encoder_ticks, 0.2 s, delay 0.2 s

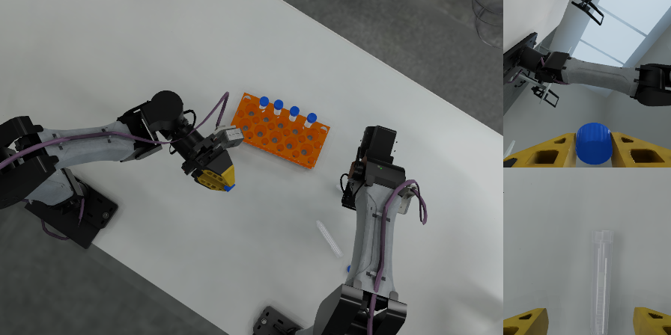R joints 16 117 88 -61 14 92, 377 -245 55, 6 -23 -97, -97 -23 -1, 51. L joints -28 95 36 49 75 -111, 219 13 184, -23 -97 -4, 48 -15 86, 20. Camera 211 -50 971, 8 5 -100, 55 -84 0
2228,3374,3047,1351,2206,3100,51,1728,3127,2453,2611,2906,787,20

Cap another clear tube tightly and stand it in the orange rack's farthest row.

2236,3400,3008,1391,2217,3132,52,1728,3127,2453,2611,2906,787,7
